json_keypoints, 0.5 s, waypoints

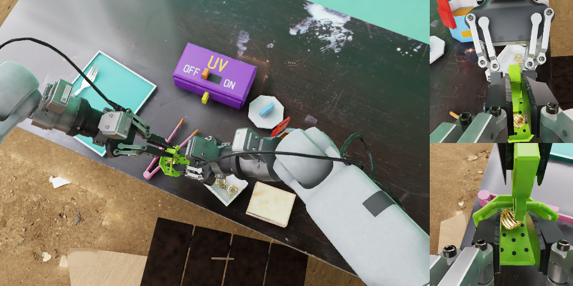R 542 173 60, -5 77 -64, 100 6 -1, 24. L 543 173 122, 4 -85 -53, -100 -6 2, 9. Camera 368 34 863, 28 8 -96, 28 -96 0
{"right": {"points": [548.2, 80.7, 136.8, 519.9, 171.7, 60.6, 563.6, 174.4, 60.2]}, "left": {"points": [537.5, 274.7, 185.4, 528.4, 172.3, 121.8, 557.1, 174.1, 121.3]}}

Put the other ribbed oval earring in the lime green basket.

{"right": {"points": [548.7, 59.2, 150.1, 520.6, 150.2, 74.0, 563.0, 152.8, 73.3]}, "left": {"points": [537.4, 274.7, 185.2, 532.9, 172.6, 121.5, 552.8, 173.9, 121.2]}}
